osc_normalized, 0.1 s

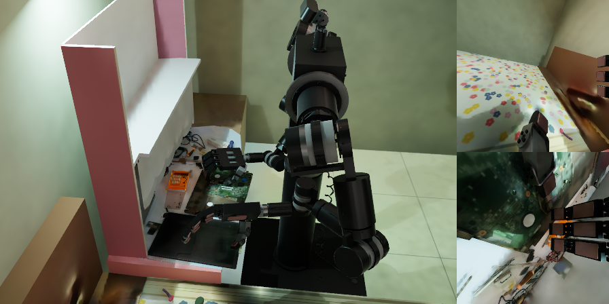R 425 -126 33, 31 81 -50, 95 -26 16, 42, tips -23 91 163, -32 138 166, -36 155 138, -34 175 112. L 274 492 222, 54 2 -84, -54 -76 -36, 122, tips -34 -91 164, 70 -223 214, 66 -250 188, 62 -267 155. Camera 117 1550 1361, 12 -82 -56, -99 -14 0

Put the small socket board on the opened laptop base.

[-0.005, -0.004, 0.000, 0.000, 0.000, 0.000, 0.14, 0.000, 0.000, 0.000, 0.006, 0.014, 0.012, 0.010, 0.018, 0.015, 0.009, 0.018, 0.014, 0.000, 0.000, 0.000, 0.000, 0.000, 0.000, -1.00, 0.000, 0.000, 0.000, 0.000, 0.000, 0.000, 0.000, 0.000, 0.000, 0.000, 0.000, 0.000]
